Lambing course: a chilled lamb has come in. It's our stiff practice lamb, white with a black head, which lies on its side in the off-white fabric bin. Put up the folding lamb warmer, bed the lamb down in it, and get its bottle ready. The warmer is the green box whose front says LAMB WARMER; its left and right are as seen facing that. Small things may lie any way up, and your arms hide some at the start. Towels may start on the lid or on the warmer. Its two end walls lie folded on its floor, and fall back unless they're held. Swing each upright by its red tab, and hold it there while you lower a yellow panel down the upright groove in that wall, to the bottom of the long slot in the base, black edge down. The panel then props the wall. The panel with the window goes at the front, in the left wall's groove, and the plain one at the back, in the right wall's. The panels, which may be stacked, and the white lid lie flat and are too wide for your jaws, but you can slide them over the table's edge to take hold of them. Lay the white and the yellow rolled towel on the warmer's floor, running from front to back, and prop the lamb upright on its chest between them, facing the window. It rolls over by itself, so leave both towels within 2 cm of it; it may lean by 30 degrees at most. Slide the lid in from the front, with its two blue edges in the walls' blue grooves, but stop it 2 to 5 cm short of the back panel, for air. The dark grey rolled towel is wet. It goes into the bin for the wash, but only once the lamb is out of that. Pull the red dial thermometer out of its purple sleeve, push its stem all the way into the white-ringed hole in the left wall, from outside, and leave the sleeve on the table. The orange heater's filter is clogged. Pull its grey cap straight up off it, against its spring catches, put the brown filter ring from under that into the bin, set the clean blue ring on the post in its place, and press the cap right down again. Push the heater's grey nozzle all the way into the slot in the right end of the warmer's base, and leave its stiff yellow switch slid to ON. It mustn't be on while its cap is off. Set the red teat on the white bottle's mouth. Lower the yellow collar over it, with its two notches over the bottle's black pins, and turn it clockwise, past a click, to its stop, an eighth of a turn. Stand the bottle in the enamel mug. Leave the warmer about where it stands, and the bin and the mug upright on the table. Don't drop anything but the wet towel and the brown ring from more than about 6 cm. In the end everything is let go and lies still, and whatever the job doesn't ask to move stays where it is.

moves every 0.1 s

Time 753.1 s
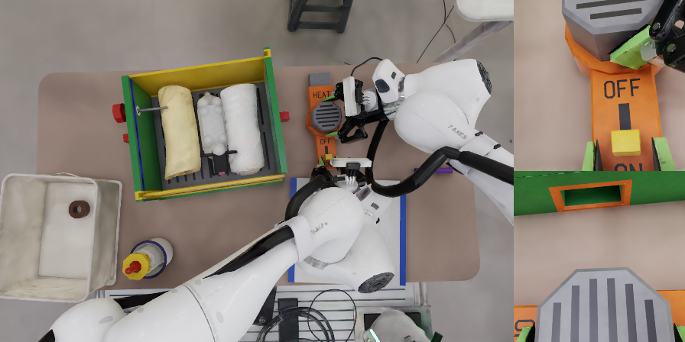C587 R539702293431572495493500600087e622606194 L544701266493571570600501509041e445612180

R499497500 L501497503500501500513
R500497500
hold
hold
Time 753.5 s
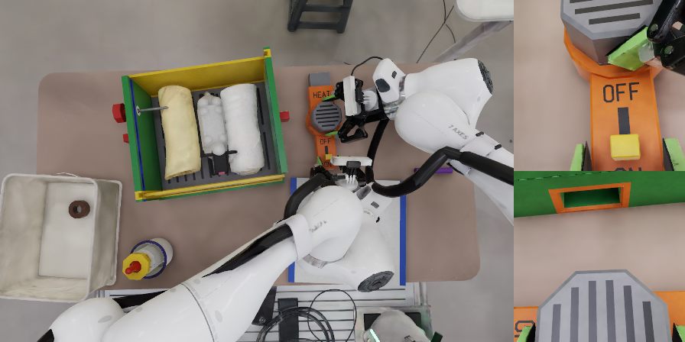C587 R539701293431572495493500600087e621605194 L544701267493571570600501509050e444612180

hold
hold
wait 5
R509488500
R517476501
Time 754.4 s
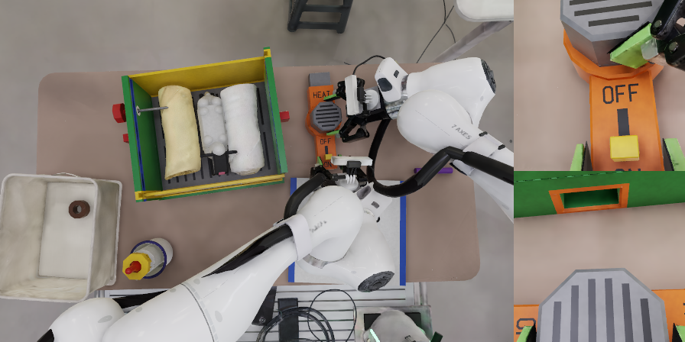C587 R541698293431572495493500600087e622605193 L544701267493571570600501509050e444611180

R523467500
R513480500
R508484498498506498500 L501484485
R508479496496512496500 L502469469
